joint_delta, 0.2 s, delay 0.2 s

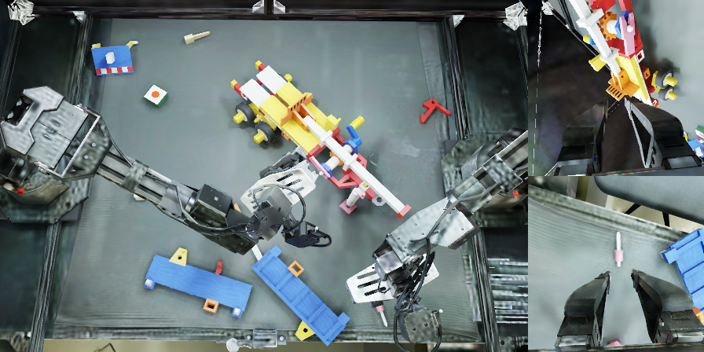R joints 36 4 30 17 51 -80, -244 -216 60, -23 -7 -97, -30 96 0, 25. L joints -22 29 -7 65 76 14, -4 -50 163, 79 -39 -47, -11 67 -73, 20. Camera -362 5 993, 35 0 -93, 1 -100 0

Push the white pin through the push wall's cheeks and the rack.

R498502510513490495499 L495499498504502496499
